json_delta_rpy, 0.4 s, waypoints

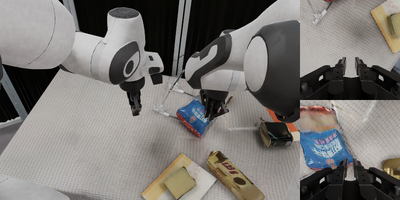R 530 -117 93, -7 5 -100, -74 -67 1, 13. L 411 124 198, 2 -3 -100, -90 -45 -1, 20. Camera -120 -48 819, 67 16 -72, 23 -97 0

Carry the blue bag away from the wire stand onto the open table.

{"right": {"position": {"x": 173.9, "y": -22.0, "z": -20.4}, "rotation": {"roll": 5.2, "pitch": 4.0, "yaw": -0.7}}, "left": {"position": {"x": 89.4, "y": -118.3, "z": -107.5}, "rotation": {"roll": -1.4, "pitch": 0.2, "yaw": 26.0}, "grip": 0.08}}
